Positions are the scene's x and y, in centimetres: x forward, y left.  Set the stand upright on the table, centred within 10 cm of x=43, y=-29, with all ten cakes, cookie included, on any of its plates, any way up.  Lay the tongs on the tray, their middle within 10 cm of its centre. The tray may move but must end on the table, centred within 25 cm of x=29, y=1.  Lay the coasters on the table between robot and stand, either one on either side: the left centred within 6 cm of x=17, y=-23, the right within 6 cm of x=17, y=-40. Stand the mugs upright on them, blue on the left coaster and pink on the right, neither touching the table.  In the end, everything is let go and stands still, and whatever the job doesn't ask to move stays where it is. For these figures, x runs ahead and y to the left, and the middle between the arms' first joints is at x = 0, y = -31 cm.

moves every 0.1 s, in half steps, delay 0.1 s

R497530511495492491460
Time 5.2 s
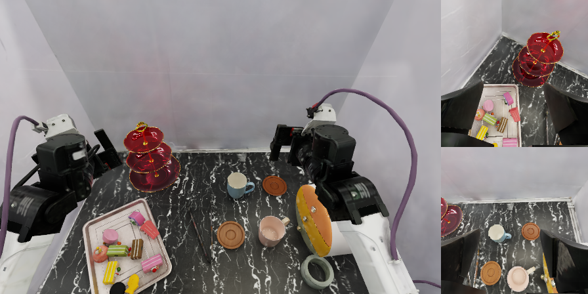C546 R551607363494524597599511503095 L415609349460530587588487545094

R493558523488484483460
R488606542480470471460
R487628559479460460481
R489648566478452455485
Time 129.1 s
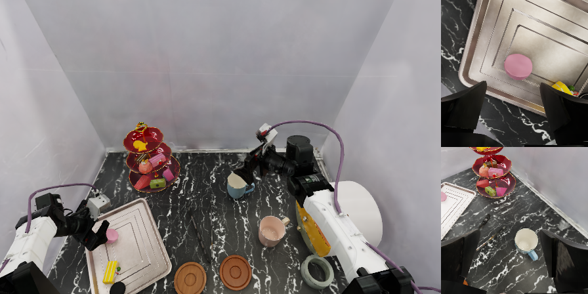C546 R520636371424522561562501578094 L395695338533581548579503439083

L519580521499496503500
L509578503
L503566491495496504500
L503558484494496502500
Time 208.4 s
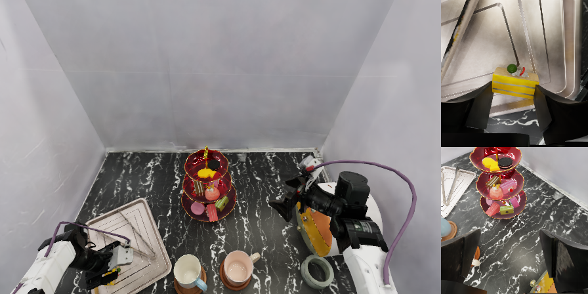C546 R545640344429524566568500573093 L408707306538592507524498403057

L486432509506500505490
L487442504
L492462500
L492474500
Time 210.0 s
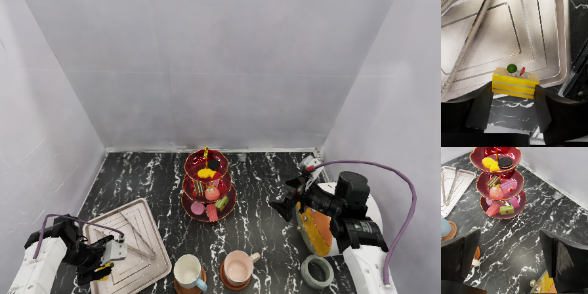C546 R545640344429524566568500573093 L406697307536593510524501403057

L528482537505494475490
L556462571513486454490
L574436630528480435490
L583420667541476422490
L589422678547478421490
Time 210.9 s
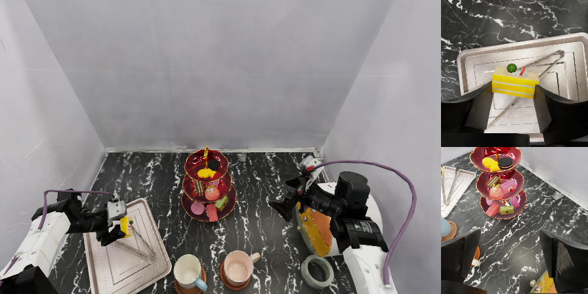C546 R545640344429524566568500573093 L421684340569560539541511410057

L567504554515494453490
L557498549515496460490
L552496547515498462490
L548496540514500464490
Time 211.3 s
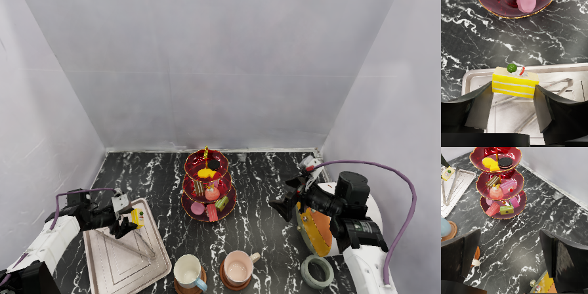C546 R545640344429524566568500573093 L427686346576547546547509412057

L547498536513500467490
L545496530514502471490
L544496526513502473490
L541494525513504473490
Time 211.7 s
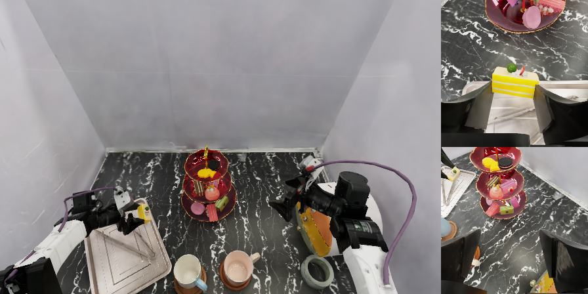C546 R545640344429524566568500573093 L432687351579537550551507414057

L541496523513504475490
L540496521511504476490
L541496519512504477490
L539492519512504479490
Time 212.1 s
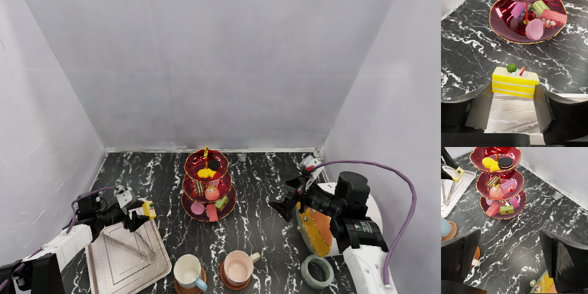C546 R545640344429524566568500573093 L435687354580529552553505415057

L537494518513502481490
L537494518513502481490
L536496516513502481490
L537500518511502482490
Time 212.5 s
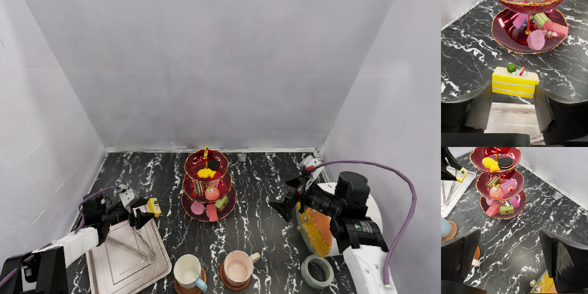C546 R545640344429524566568500573093 L439688357581521554555504416057

L535502518509500482490
L534506517506500486490
L534510517503498489490
L534502529504500492490
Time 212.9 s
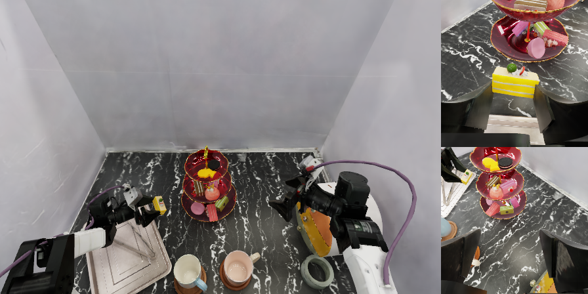C546 R545640344429524566568500573093 L443689360583516554555500416057

L536494541507500496490
L549496558508504498490
L562496571508508498490
L573508567504512499490
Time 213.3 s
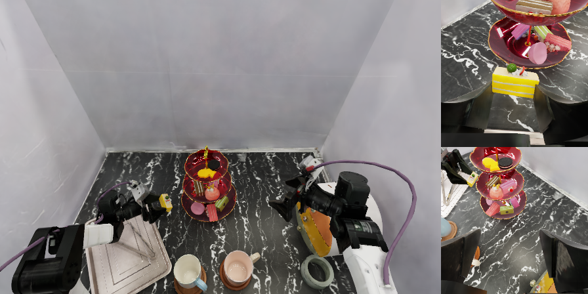C546 R545640344429524566568500573093 L450691367584515552553498415057

L577520558497516499490
L577520552499518498490
L575518552501520497490
L569522546508518498490
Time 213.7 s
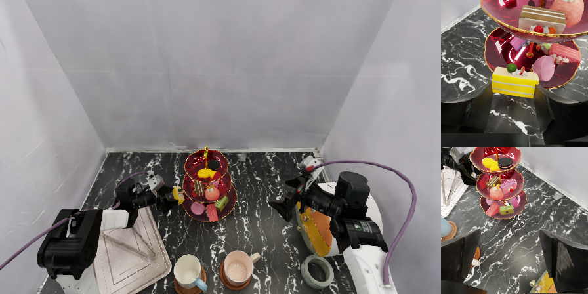C546 R545640344429524566568500573093 L461694376589516544545497411057

L565524541511518496490
L554528527511514496490
L548526521514514498490
L529506512511508496490
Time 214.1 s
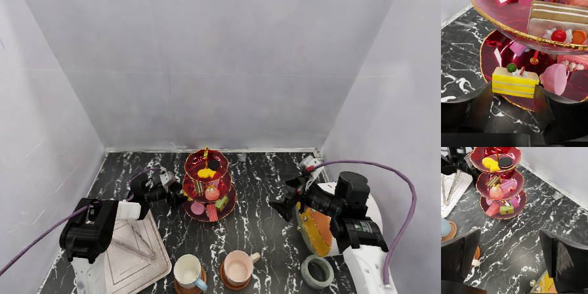C546 R545640344429524566568500573093 L468700382591516538539497408057

L514494504506504498490
L506494498504502499527
L506492498504502499527
L508494498504502499525
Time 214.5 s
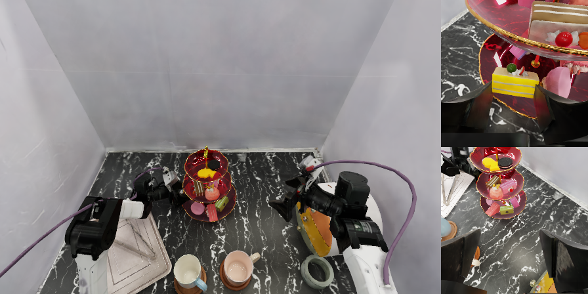C546 R545640344429524566568500573093 L470700383592515537537499407079

L506496498
L506496500
L506496498
L504496501
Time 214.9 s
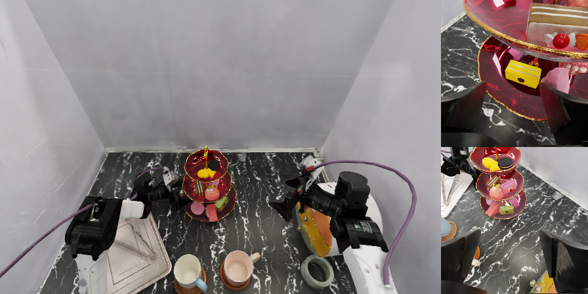C546 R545640344429524566568500573093 L470700383592515537537499407082

L503496501
L503496501
L503496501
hold
L502496499
L501496497
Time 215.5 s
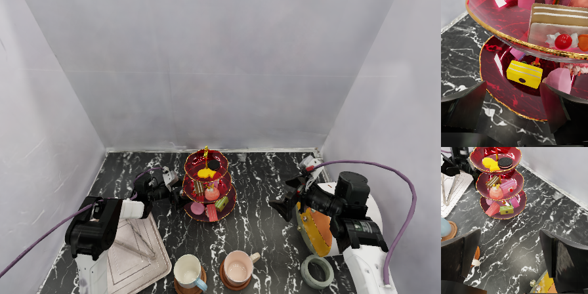C546 R545640344429524566568500573093 L470700383591515538538499408082

L503498497
L503498495
L503500495
L501502496
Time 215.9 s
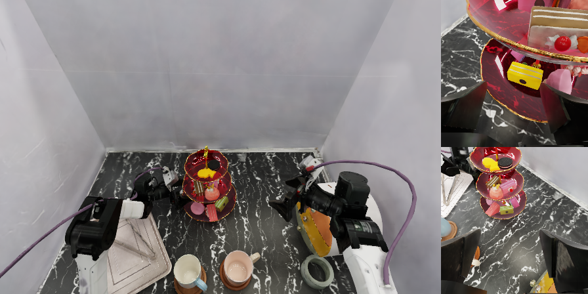C546 R545640344429524566568500573093 L470699383592514538538500408082

L501502496
L501502496
L486484488
L471464480500498500500
L445446457500486500500
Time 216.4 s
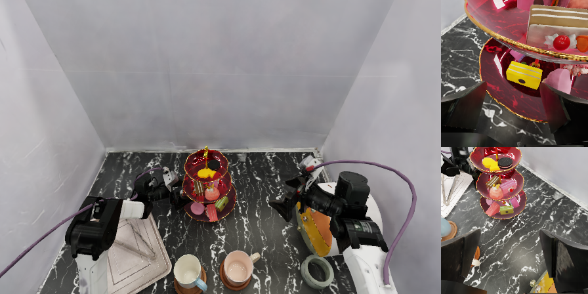C546 R545640344429524566568500573093 L470700382592515537538499408082

L422430438502476499500
L398418427502470499500
L387412433504466499500
L401420451504474501500
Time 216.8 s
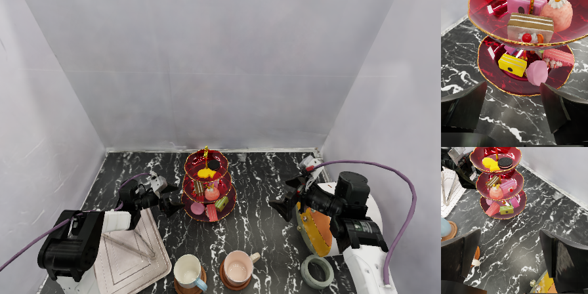C546 R545640344429524566568500573093 L458688369587513547548500412082

L419436460500484500500
L446464475494492500500
L463492474487498500500
L479510479485502500500
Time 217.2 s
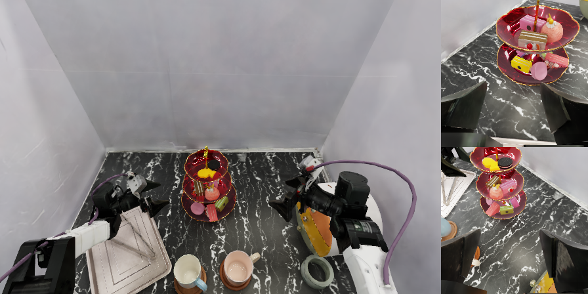C546 R545640344429524566568500573093 L447676365583511555555504417082

L487514485488502502500
L491512490492502500500
L492508494
L492504496
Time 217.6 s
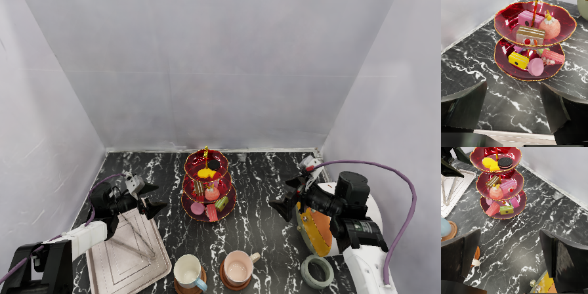C546 R545640344429524566568500573093 L447678364583513554554500416082

L491504497
L491504497
L495500497
L499500498
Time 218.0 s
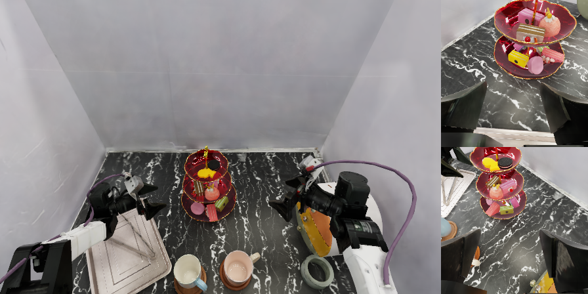C546 R545640344429524566568500573093 L446679364583514554554499416082

L502498499
hold
hold
hold
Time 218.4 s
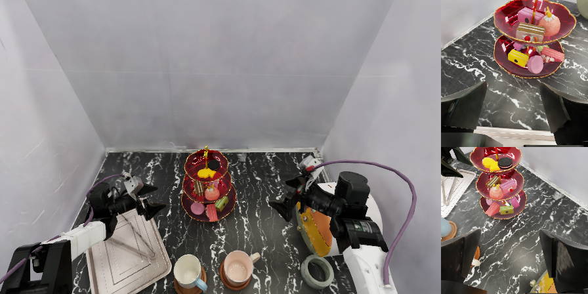C546 R545640344429524566568500573093 L446679363583514554554499416082

hold
hold
hold
hold
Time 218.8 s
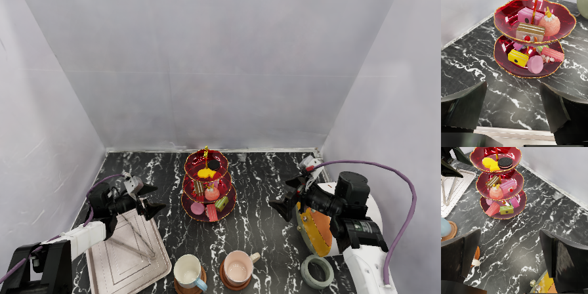C546 R545640344429524566568500573093 L446678363583514554554499416082

hold
hold
hold
hold
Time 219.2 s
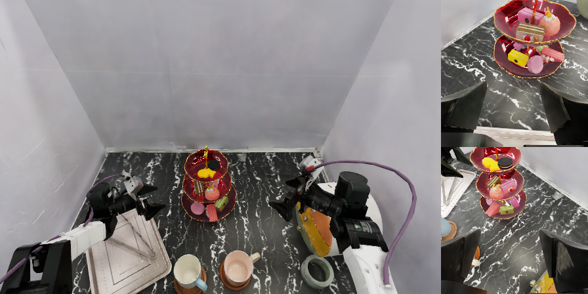C546 R545640344429524566568500573093 L446678363583514554554499416082

hold
hold
hold
hold
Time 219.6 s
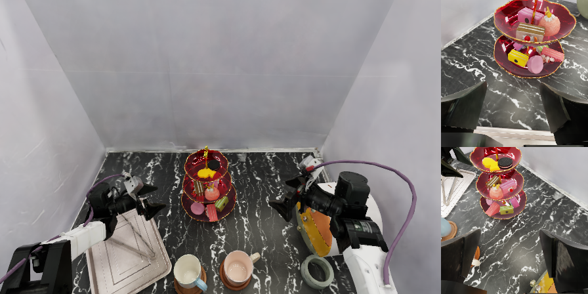C546 R545640344429524566568500573093 L446678363583514554554499416082

done
